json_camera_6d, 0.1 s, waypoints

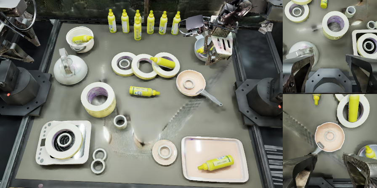R 222 -125 685, -18 46 87, 4 -88 48, 45. L -313 -125 588, 50 46 73, -2 85 -53, 55. Camera 730, 2 -48 -88
{"right": {"position": [0.222, -0.125, 0.685], "rotation": [-0.983, -0.123, -0.136, 0.044, -0.878, 0.477], "gripper": 0.045}, "left": {"position": [-0.313, -0.125, 0.588], "rotation": [0.864, -0.250, -0.437, -0.020, 0.850, -0.526], "gripper": 0.055}}

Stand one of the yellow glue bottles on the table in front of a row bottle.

{"right": {"position": [0.141, -0.159, 0.770], "rotation": [-0.991, -0.055, -0.124, -0.011, -0.876, 0.483], "gripper": 0.045}, "left": {"position": [-0.312, -0.126, 0.588], "rotation": [0.865, -0.252, -0.433, -0.017, 0.849, -0.528], "gripper": 0.055}}
